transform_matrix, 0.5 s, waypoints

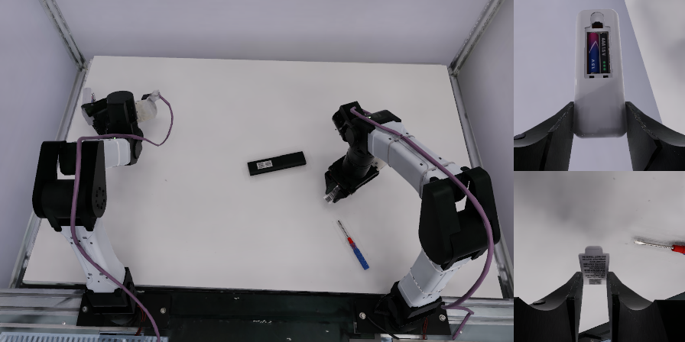R 270 -169 72, 2 1 -100, -80 -60 -2, 24. L 469 448 106, 73 58 -36, -31 -19 -93, 46. Camera -163 6 945, 49 1 -87, 2 -100 0
right matrix: 0.603 -0.798 0.018 0.270 -0.798 -0.602 0.015 -0.169 -0.001 -0.024 -1.000 0.072; gripper: 0.024
left matrix: 0.610 -0.306 0.731 0.469 -0.791 -0.192 0.580 0.448 -0.037 -0.932 -0.360 0.106; gripper: 0.046

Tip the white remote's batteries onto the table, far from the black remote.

right matrix: 0.603 -0.798 0.018 0.270 -0.798 -0.603 0.016 -0.169 -0.002 -0.024 -1.000 0.072; gripper: 0.012
left matrix: 0.608 -0.235 0.758 0.474 -0.794 -0.190 0.578 0.448 0.008 -0.953 -0.302 0.121; gripper: 0.031
